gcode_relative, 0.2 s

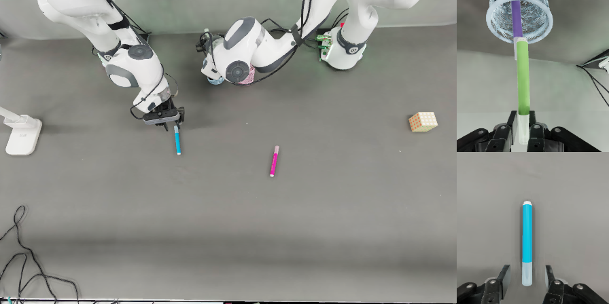R 367 -234 57, 22 3 -98, 17 -99 1, 44. L 69 -73 227, -84 -31 -45, 34 -94 1, 16. Camera 799 32 942, -34 -4 -94, 0 100 -4

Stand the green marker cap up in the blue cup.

T1 G91 G1 X-1.4 Y-0.1 Z-15.7
T2 G91 G1 X5.3 Y-1.0 Z-34.4 A0.0 B0.0 C0.0 S0.0
